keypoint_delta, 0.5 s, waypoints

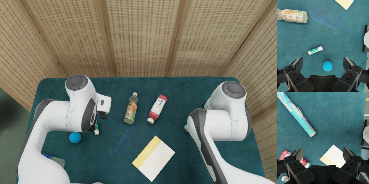R 291 841 274, 3 100 0, -3 0 -100, 85. L -200 849 300, -1 100 -2, -9 -2 -100, 85. Camera 1158, -1 89 46, 100 1 0

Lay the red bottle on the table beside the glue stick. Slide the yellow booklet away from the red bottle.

R459530537478498504526502508 L541530492476498500520502492
